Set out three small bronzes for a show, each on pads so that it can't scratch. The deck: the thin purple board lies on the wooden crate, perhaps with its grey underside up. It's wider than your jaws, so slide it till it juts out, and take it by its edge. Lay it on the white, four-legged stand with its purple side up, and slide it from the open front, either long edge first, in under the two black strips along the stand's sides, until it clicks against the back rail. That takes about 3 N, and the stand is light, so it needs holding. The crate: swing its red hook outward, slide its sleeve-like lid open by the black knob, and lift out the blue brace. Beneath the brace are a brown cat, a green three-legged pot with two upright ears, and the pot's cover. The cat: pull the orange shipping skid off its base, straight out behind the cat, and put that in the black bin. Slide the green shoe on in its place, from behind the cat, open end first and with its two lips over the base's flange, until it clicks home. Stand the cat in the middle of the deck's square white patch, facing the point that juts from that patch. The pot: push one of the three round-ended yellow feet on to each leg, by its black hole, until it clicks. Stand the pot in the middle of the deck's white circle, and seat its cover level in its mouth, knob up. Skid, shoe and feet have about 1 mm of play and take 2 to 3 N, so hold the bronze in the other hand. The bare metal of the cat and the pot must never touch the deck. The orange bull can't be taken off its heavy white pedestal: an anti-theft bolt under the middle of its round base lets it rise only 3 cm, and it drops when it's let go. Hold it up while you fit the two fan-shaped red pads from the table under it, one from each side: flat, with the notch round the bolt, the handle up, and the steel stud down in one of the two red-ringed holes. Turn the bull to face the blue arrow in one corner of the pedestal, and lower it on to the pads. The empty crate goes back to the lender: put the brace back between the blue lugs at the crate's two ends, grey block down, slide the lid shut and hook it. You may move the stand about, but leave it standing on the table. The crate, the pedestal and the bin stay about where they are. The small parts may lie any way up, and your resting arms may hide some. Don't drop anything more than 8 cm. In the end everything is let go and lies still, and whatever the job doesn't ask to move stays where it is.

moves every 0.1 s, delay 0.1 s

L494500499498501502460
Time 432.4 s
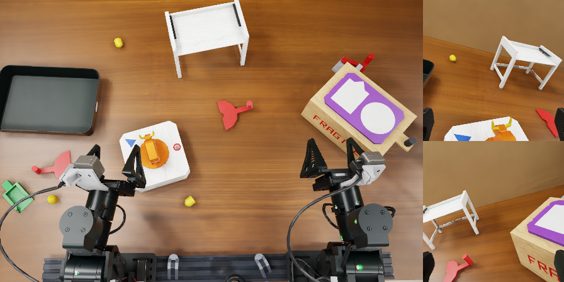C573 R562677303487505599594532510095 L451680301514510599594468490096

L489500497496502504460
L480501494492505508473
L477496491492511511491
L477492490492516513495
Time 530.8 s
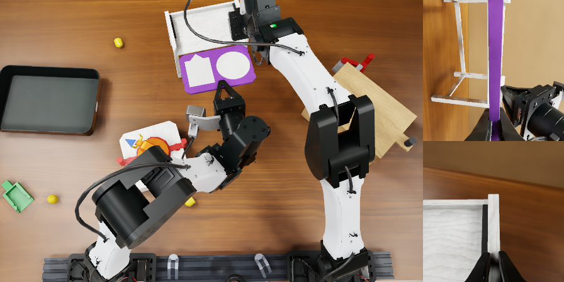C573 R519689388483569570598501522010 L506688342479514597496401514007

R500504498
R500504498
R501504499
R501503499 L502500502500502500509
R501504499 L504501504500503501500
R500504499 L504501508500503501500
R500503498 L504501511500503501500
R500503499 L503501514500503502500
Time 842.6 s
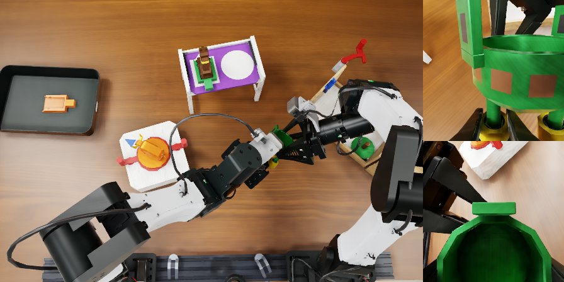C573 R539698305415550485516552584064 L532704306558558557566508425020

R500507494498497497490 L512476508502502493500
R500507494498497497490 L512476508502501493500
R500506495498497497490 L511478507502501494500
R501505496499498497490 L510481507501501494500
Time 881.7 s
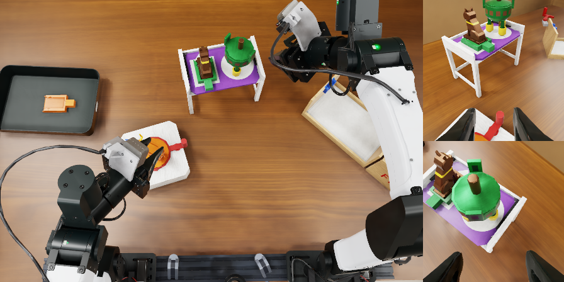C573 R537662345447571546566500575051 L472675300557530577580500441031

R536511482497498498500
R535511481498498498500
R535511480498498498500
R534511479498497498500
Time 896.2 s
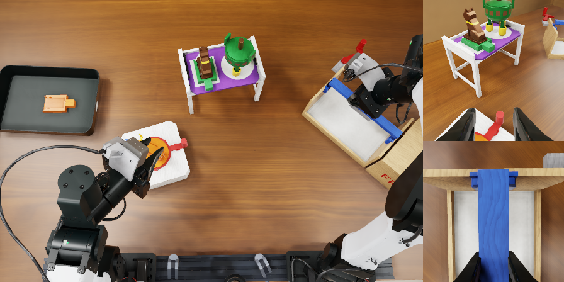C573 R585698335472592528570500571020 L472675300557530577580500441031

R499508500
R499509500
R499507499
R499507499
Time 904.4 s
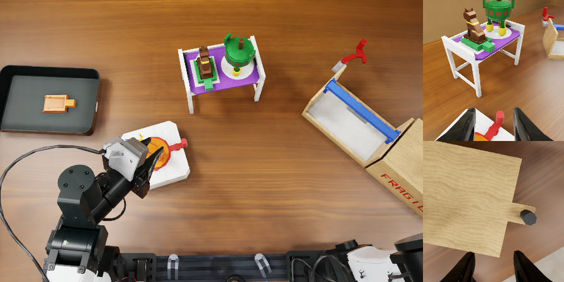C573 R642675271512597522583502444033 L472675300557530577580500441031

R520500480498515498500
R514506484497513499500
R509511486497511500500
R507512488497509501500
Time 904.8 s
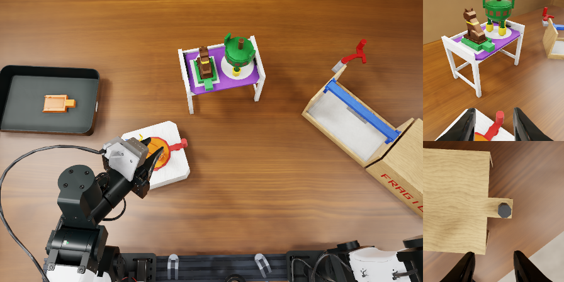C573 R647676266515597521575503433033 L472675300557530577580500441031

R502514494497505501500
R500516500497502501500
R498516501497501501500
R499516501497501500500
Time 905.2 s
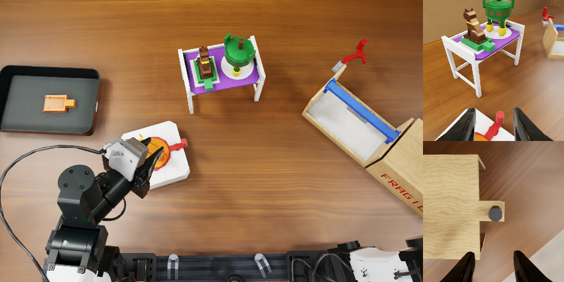C573 R649677265516597521572503430033 L472675300557530577580500441031

R501516500497501499500
R499513500497501500500
R499512501497501500500
R501513503497501500500
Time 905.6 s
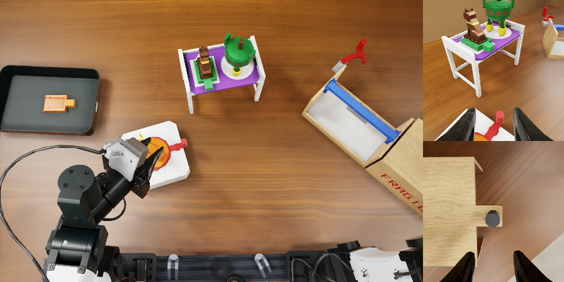C573 R650679266518596521571502430033 L472675300557530577580500441031

R500513502497500500500
R498512501496500501500
R496511500496500501500
R497510500497501501500
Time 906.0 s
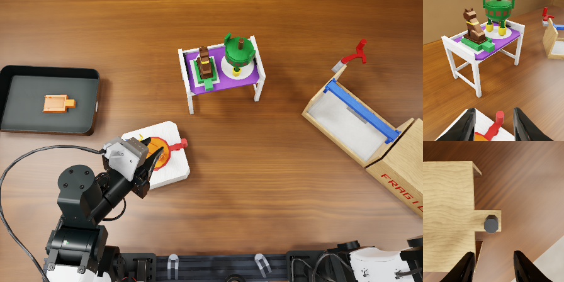C573 R651680266518596521571502430033 L472675300557530577580500441031

R497509500497501501500
R497509500497501501500
R497507499497500501500
R498504499
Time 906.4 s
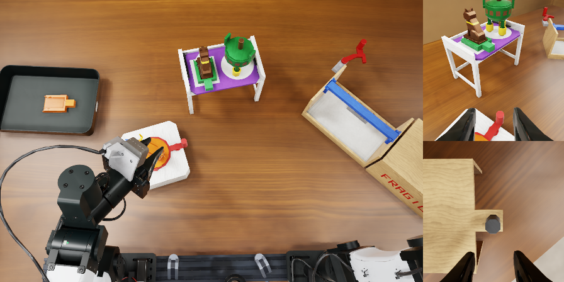C573 R650682266518597519571501430033 L472675300557530577580500441031

R499502499
hold
hold
hold
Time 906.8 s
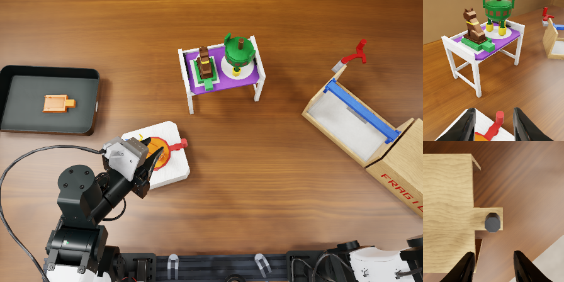C573 R650683266517597518571500430033 L472675300557530577580500441031

hold
R500504503
R500507505
R501514506
R503519506
R503523505
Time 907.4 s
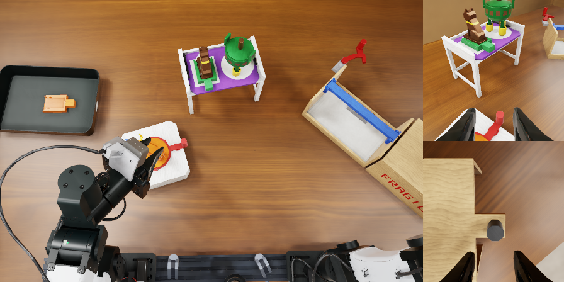C573 R651686268519597518572500430033 L472675300557530577580500441031

R502524504
R501521503
R501518502
R501513502
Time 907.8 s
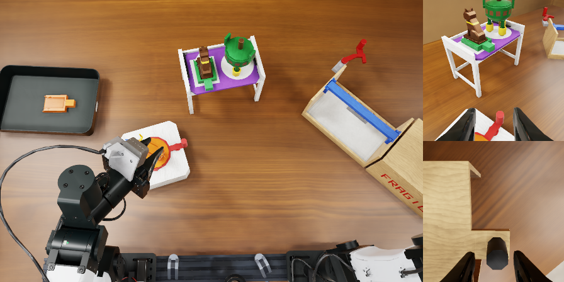C573 R652693269518597518572500430033 L472675300557530577580500441031

R501509501
R501505499
R501502497
R497496501500500498492
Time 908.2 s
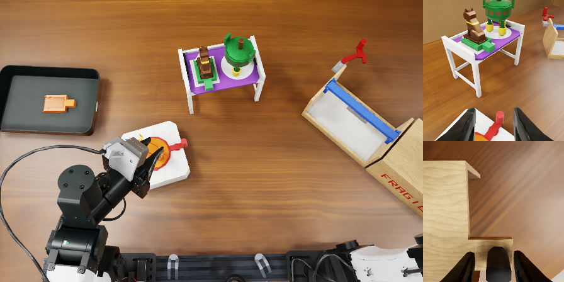C573 R652696270518597518571500430033 L472675300557530577580500441031

R494491506501500497492
R486490513501500497500
R481488519502500497500
R474489527503500498500
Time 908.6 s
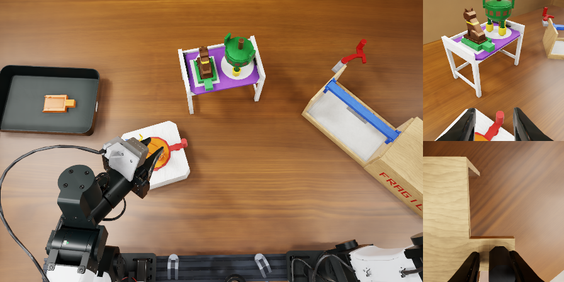C573 R650696272518597516572498430026 L472675300557530577580500441031

R471490530503501498500
R480490522503502498500
R480490522504503498500
R477490524504503498500
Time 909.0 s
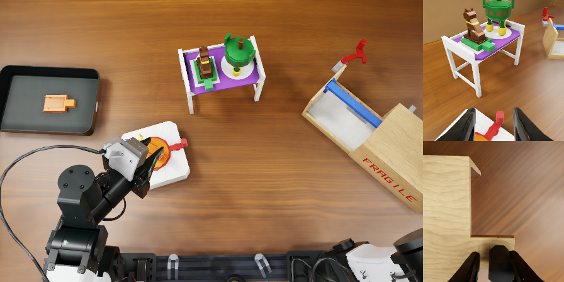C573 R642696280518597516573498432025 L472675300557530577580500441031

R480491520504502498500
R478491522504502499500
R477491524503503499500
R480491520503502499500
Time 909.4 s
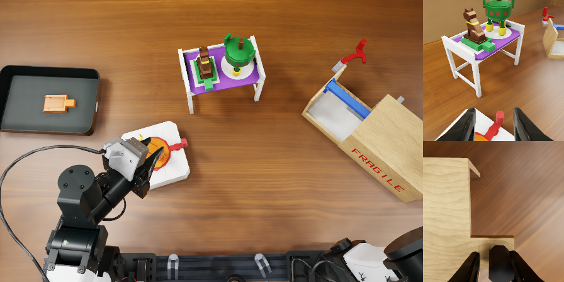C573 R635696287519597517573497431025 L472675300557530577580500441031

R479491522504502499500
R476491523504503499500
R480492519504502500500
R481491523504503500500
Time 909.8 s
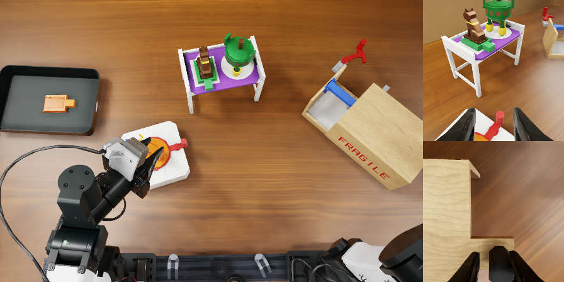C573 R627696294519597517573497432025 L472675300557530577580500441031

R481490528503503500500
R484490525503502500500
R485490524504502500500
R485490524503503500500
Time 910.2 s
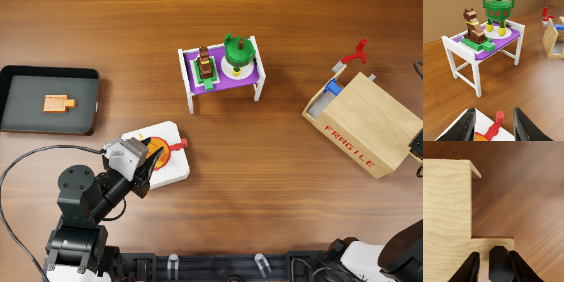C573 R620695301519597518573498432025 L472675300557530577580500441031

R484490525503502500500
R486490522503502501500
R491490517503502501500
R493490514503502500500
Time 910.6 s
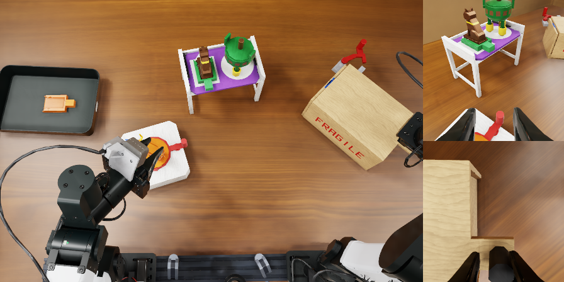C573 R615695307519597518573499431025 L472675300557530577580500441031

R496490512503502500500
R497490511
R497495506502501501500
R496500502501500502500
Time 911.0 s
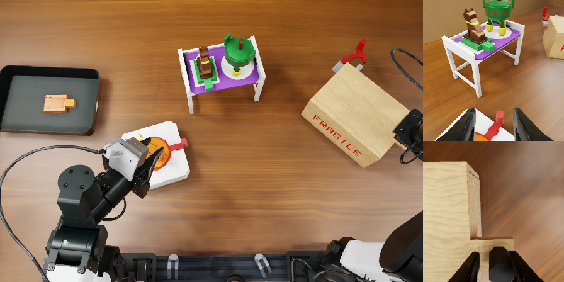C573 R614695308520596517571497429025 L472675300557530577580500441031

R496500503
R496500503
R496500503
R496500503
R497485502503499501500
R499469502505500500500
R498465497504500501500
R499464495503500500500
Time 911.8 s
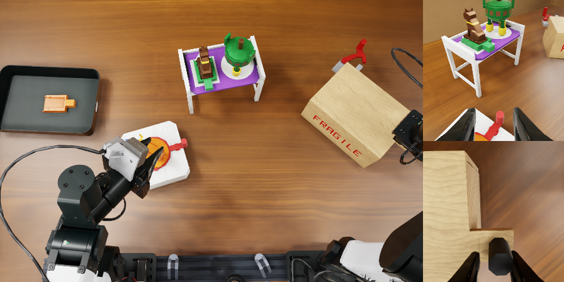C573 R612694306518597514571497429025 L472675300557530577580500441031

R501471497504500499500
R504478500504500498500
R505483501504500498500
R505483502504500498500
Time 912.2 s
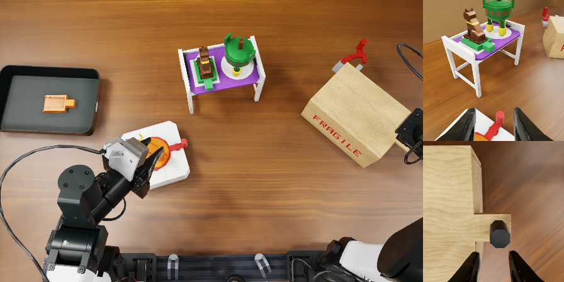C573 R611690305516598514571498429025 L472675300557530577580500441031

R505484502504500497500
R505484502504500497500
R505487501503500498500
R503491500
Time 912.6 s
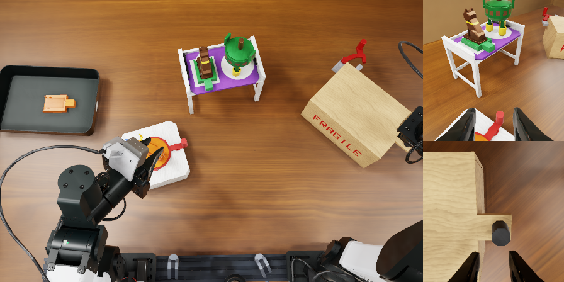C573 R611687306517597517571499429025 L472675300557530577580500441031

R502496499
hold
hold
hold
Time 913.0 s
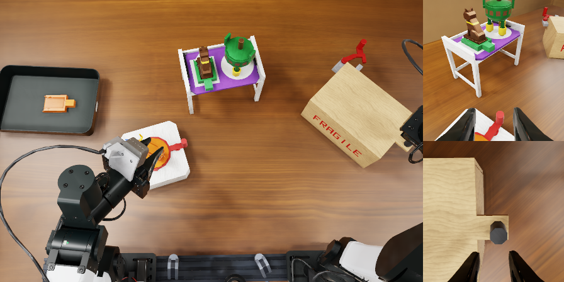C573 R612686306518597517571500430025 L472675300557530577580500441031

hold
R496504508499500499504
R492509517497499498500
R487505528498499496500
R484502537500500494500
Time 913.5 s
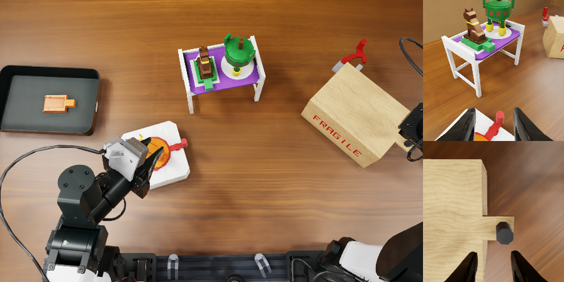C573 R610686308518597518572499431029 L472675300557530577580500441031

R490501529500502493500
R492500530501503493500
R491501534501504493500
R488501541502503493500
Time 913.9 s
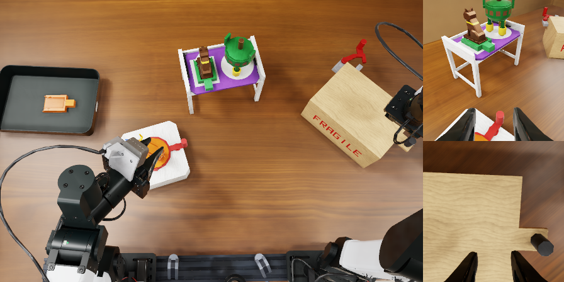C573 R605684318522595521574497433029 L472675300557530577580500441031

R487503542503503493500
R488505542503504493500
R488506542502504493500
R488507543502504494500
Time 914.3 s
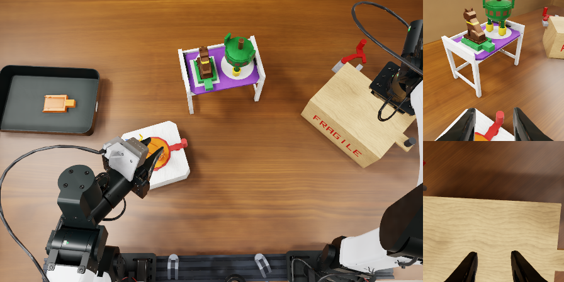C573 R600682332526593525575497434029 L472675300557530577580500441031

R488508544503504494500
R488509544503503495500
R487510543502503495500
R486512543502503495500
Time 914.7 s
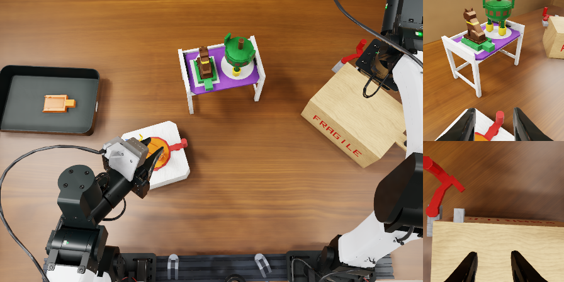C573 R595682346529591529575497434029 L472675300557530577580500441031

R486513539501503495500
R486515537501503495500
R488517534500503496500
R491517525499503496500
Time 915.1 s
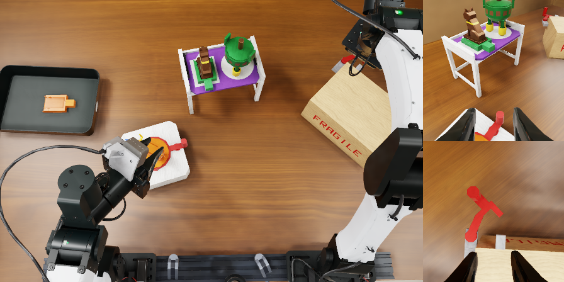C573 R590682360531589534575499434029 L472675300557530577580500441031

R493513520501501497500
R494508517502500498500
R495507514
R500511511501501499500
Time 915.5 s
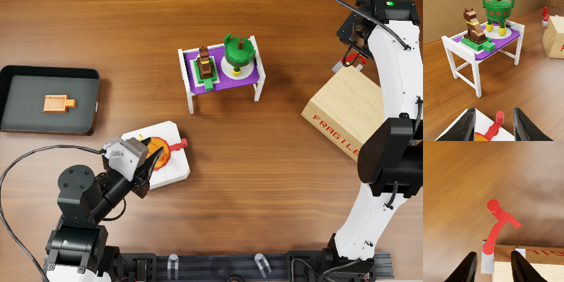C573 R589682366532588536575500434029 L472675300557530577580500441031

R504516507
R506518506499502499500
R506520504
R508521503497502499500
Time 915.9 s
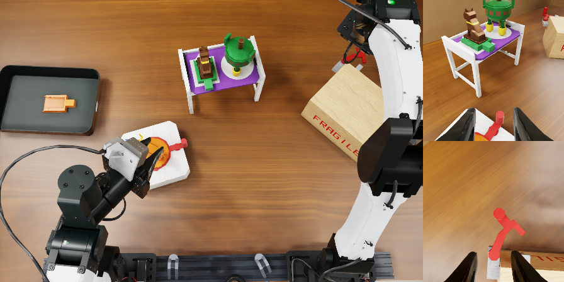C573 R589681368532586539575502434029 L472675300557530577580500441031

R509525502497502500500
R507528503496501500500
R505529502496501500500
R502530500494500500500
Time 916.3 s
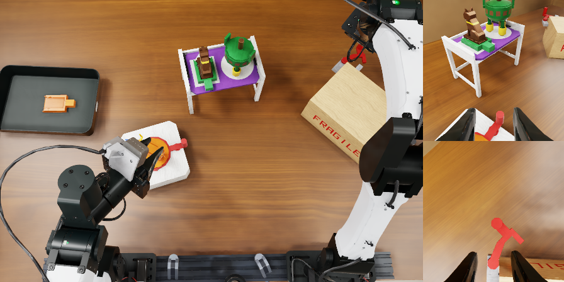C573 R592680369533585541574504433029 L472675300557530577580500441031

R501529499494500500500
R500528498494500500500
R500527498494500500500
R501527498494500500500
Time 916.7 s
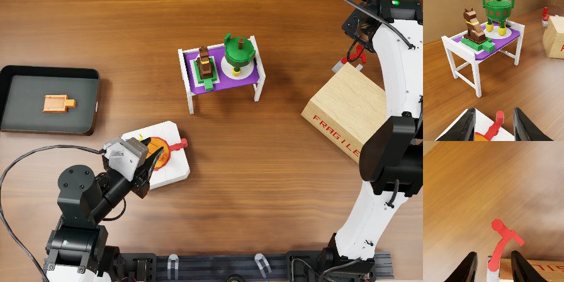C573 R592681369533585541574504433029 L472675300557530577580500441031

R501523498495500500500
R501514499
R501504500
hold
